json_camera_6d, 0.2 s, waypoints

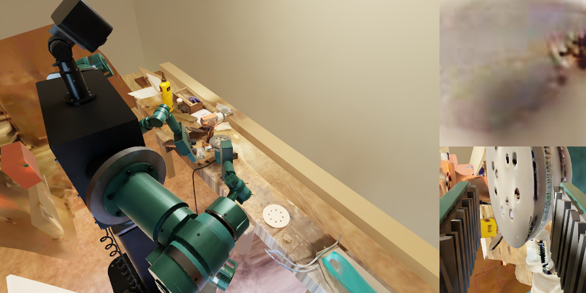R 20 16 1095, -7 -35 93, 1 94 35, 28. L -140 42 1189, 34 67 66, 17 64 -75, 69. Camera 894, 0 -76 -65
{"right": {"position": [0.020, 0.016, 1.095], "rotation": [0.997, -0.040, 0.063, 0.015, 0.936, 0.352], "gripper": 0.028}, "left": {"position": [-0.140, 0.042, 1.189], "rotation": [0.925, -0.368, -0.100, 0.174, 0.641, -0.748], "gripper": 0.069}}

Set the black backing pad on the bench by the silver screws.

{"right": {"position": [0.016, 0.016, 1.113], "rotation": [0.997, -0.040, 0.064, 0.015, 0.935, 0.355], "gripper": 0.028}, "left": {"position": [-0.142, 0.043, 1.189], "rotation": [0.927, -0.360, -0.101, 0.170, 0.645, -0.745], "gripper": 0.064}}
